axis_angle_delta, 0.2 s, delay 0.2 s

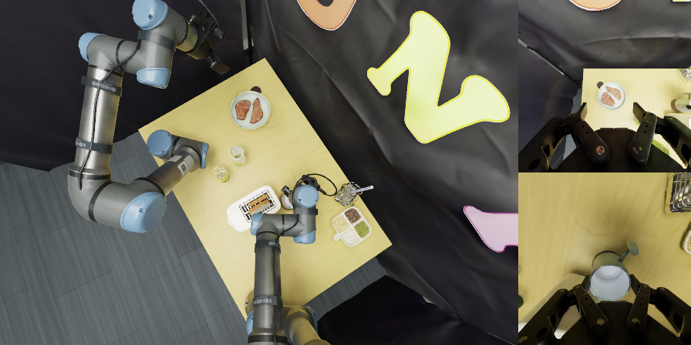R 377 -78 104, 0 0 -100, 33 -94 0, 79. L 373 479 427, 46 -1 -89, 2 -100 2, 88. Camera 224 -31 1158, 8 13 -99, 86 -51 0

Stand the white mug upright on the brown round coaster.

right position: 0.0 0.0 -2.3; rotation: 0.58 -0.06 0.81 0.1; gripper: 6.0
